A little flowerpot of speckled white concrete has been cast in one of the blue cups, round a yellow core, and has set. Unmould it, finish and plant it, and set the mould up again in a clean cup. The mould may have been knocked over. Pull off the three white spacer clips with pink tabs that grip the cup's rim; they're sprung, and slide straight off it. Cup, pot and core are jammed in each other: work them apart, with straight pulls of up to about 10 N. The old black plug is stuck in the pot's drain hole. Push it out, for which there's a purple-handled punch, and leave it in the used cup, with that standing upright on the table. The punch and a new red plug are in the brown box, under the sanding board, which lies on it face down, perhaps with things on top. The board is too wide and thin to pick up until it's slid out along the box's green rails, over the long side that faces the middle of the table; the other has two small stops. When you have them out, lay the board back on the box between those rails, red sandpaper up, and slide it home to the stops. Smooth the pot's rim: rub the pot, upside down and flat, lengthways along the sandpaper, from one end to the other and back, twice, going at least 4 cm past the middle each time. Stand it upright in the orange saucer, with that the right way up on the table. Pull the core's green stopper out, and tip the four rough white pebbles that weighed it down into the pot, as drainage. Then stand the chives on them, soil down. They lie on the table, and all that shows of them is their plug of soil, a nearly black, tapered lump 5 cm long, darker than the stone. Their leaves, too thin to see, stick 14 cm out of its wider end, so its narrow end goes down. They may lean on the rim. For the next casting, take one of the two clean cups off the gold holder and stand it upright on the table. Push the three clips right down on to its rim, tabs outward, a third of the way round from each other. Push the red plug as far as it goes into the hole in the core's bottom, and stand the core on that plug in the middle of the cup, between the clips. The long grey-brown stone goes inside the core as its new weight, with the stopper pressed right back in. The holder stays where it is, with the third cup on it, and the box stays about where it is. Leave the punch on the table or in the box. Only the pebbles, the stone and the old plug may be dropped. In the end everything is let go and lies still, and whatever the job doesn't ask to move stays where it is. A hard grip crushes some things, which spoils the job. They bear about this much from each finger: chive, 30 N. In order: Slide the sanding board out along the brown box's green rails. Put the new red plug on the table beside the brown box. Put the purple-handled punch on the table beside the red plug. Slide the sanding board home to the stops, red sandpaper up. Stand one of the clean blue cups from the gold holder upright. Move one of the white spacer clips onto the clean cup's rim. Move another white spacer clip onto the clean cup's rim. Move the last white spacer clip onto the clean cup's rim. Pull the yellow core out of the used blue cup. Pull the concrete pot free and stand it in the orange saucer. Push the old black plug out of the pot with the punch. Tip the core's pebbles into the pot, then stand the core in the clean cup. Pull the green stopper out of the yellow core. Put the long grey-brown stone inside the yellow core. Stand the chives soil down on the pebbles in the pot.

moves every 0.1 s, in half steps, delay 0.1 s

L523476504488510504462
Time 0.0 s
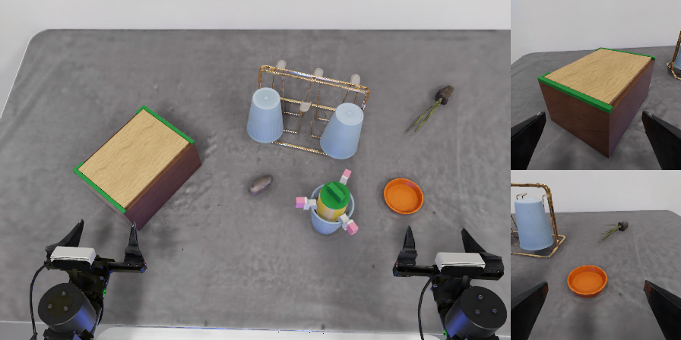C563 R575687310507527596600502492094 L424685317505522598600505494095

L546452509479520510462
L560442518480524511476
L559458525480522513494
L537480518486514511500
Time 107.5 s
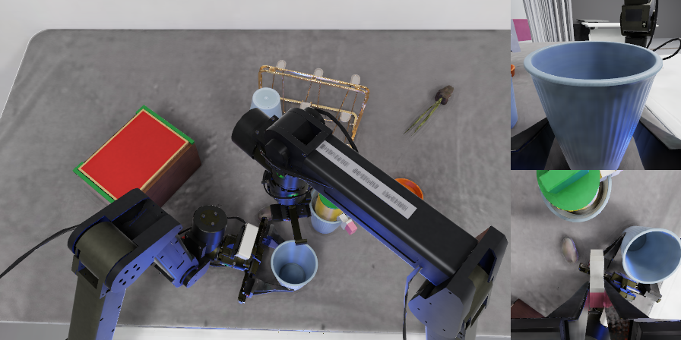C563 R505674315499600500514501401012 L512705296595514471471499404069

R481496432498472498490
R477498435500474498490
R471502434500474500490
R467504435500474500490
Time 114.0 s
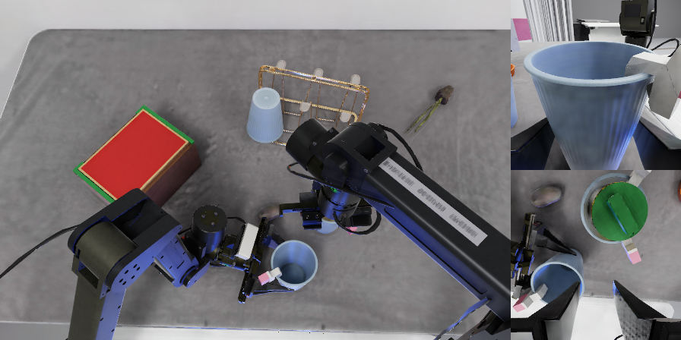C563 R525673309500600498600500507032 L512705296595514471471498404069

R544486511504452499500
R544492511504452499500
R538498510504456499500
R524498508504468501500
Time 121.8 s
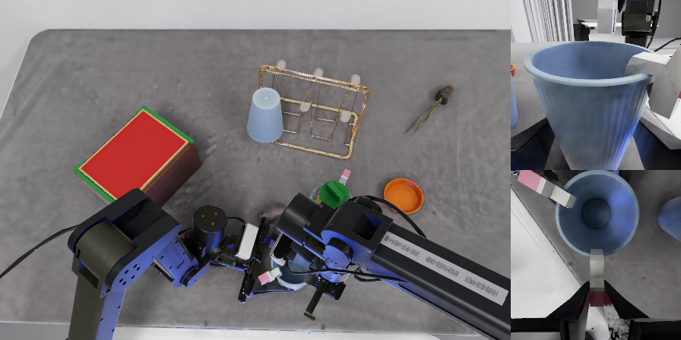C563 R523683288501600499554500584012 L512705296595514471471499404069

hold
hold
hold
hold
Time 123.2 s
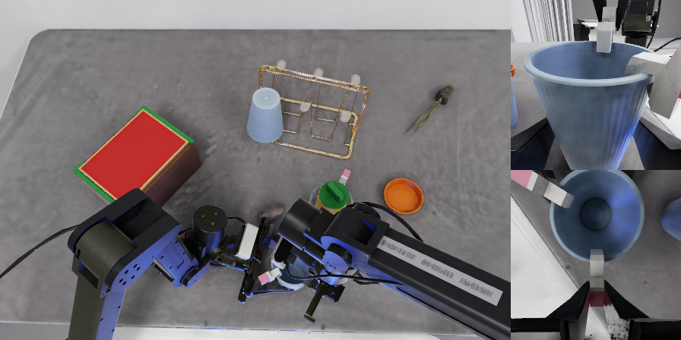C563 R523687288500600501553499585012 L512705296595514471471499404069

R500518500
R500518500
R502514500
R502510500
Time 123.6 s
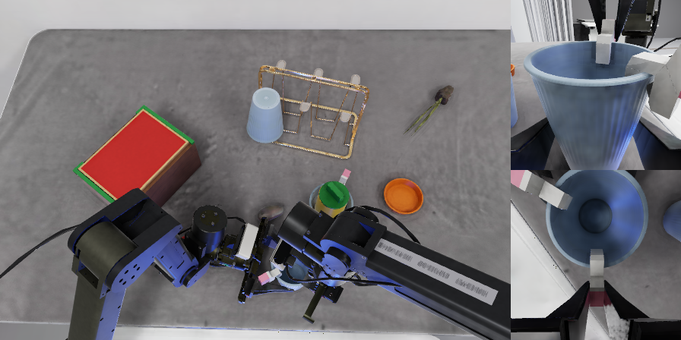C563 R523689288500600501553499585012 L512705296595514471471499404069

R502508500
R502508498
R502508500
R502508500
R502506500
R502506500
R502506498
R502506500
R502506500
R500506500
R500506500
R502506500
R502506500
R500506500
R500502500498500498521
R500500500498500498521
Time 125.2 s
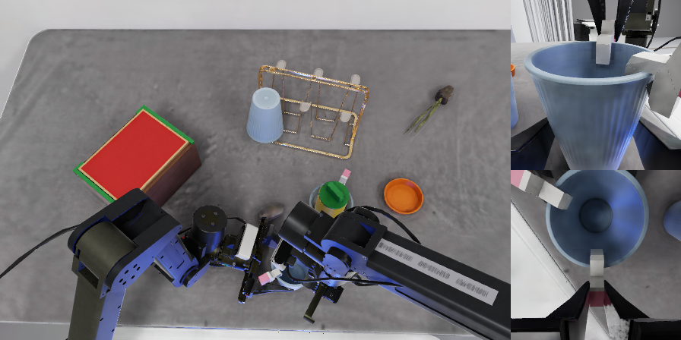C563 R523690288500600500553500585016 L512705296595514471471499404069

R500498500500500500516
R500494500
R500458500
R502420498
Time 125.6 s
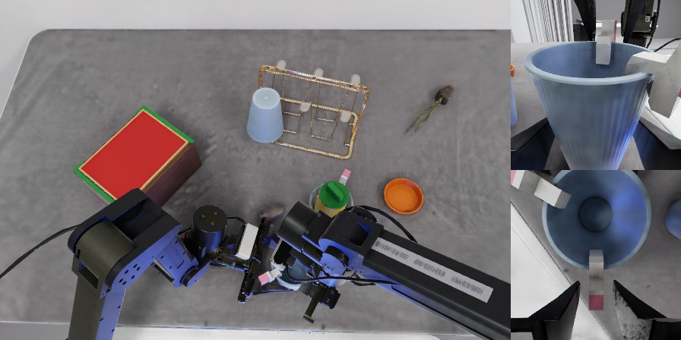C563 R523690288501600500553500585032 L512705296595514471471499404069

R504406513502486500500
R510416527502474498500
R515442542501464496500
R516460548503458495500
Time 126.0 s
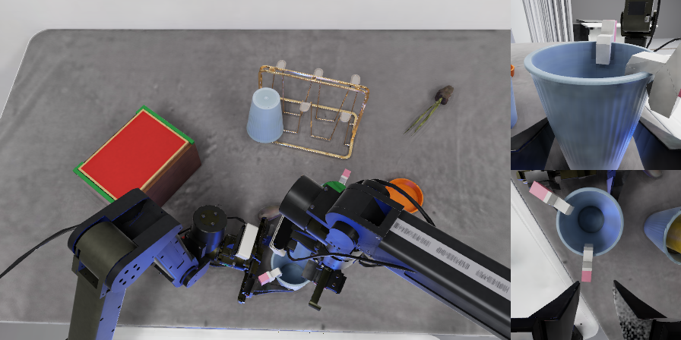C563 R523674293499600502545499589032 L512705296595514471471499404069

R518472550503454495500
R518476548504452497500
R522478545502452498500
R524480545501452496500
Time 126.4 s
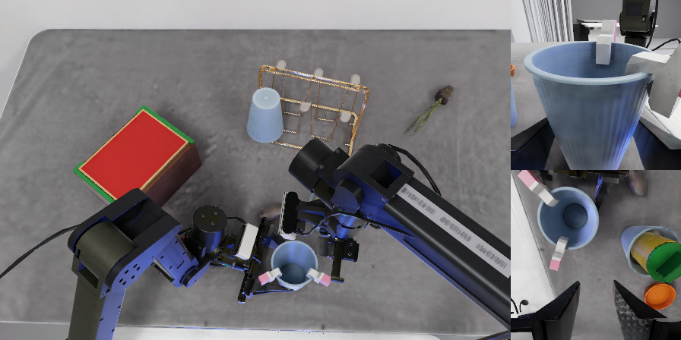C563 R526670303500600504519496598032 L512705296595514471471499404069

R523482543501452496500
R523482541499452496500
R521484539500454498500
R516486538498454498500
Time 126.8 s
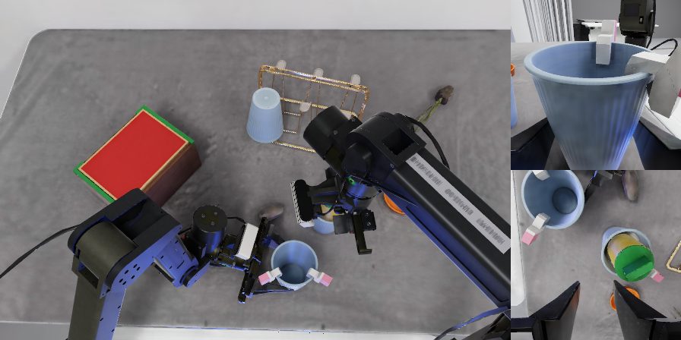C563 R530667313501600505491495599032 L512705296595514471471499404069

R510488537498452500500
R508490535498452500500
R504492536498452500500
R502496538498452500500
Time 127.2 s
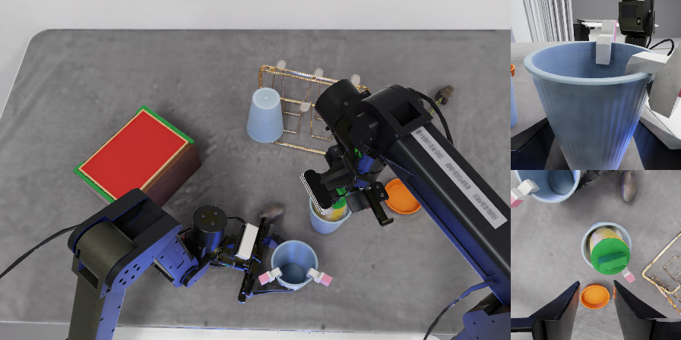C563 R533665322501600506463494593032 L512705296595514471471499404069

R500502538498454500500
R503504540498454500500
R503510540498452500500
R505514540498452500500
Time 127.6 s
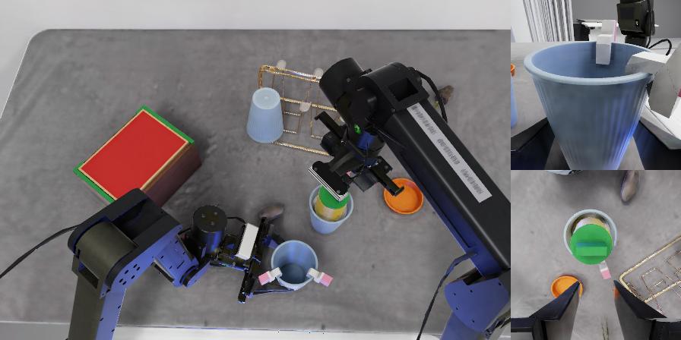C563 R534666331500600507438495579032 L512705296595514471471499404069

R504520536496456501500
R505522532496460501500
R504518522496468501500
R501518508496480501500
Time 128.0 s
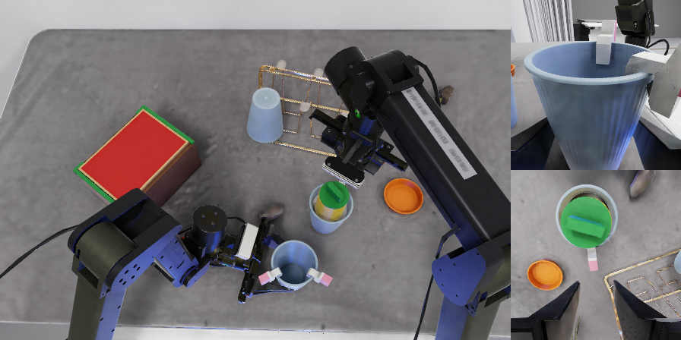C563 R536671339500600505419497559032 L512705296595514471471499404069

R500518498494488503500
R499520494494492503500
R499516496494494501500
R499512496496494501500
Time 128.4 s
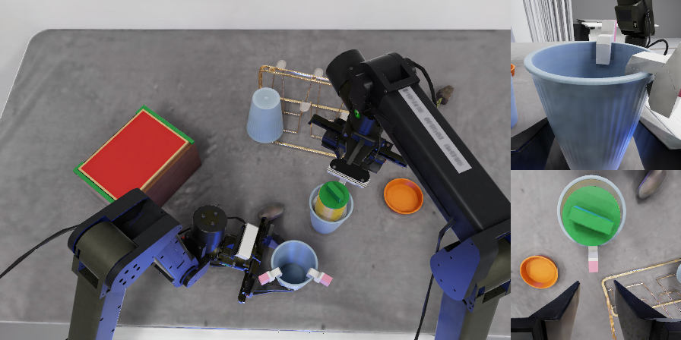C563 R537675340500600504416498554032 L512705296595514471471499404069

R501512494496496501500
R501514496494496501500
R499510496
R499506494
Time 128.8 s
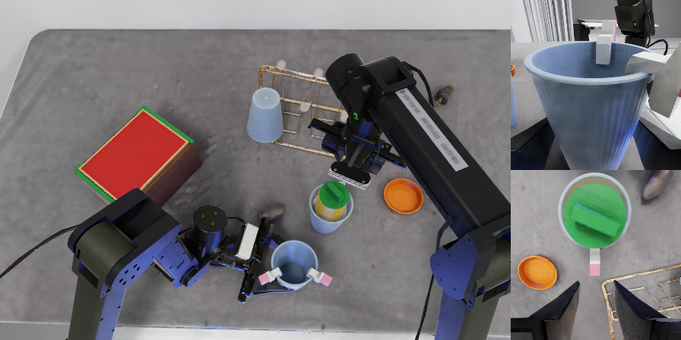C563 R537678340501600502414499552032 L512705296595514471471499404069

R497502494
R497500494
R497498494
R497498494
R497498494
